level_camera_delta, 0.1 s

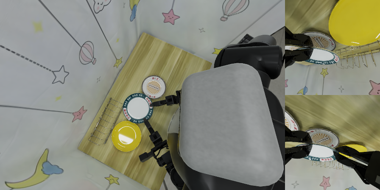R 63 783 79, -82 55 -15, -54 -84 -9, 5. L 19 784 -15, -44 52 73, -27 -86 44, 5. Camera 862, 0 98 19, 100 0 0

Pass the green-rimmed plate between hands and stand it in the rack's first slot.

R500500500500500500495 L501501501500500500495
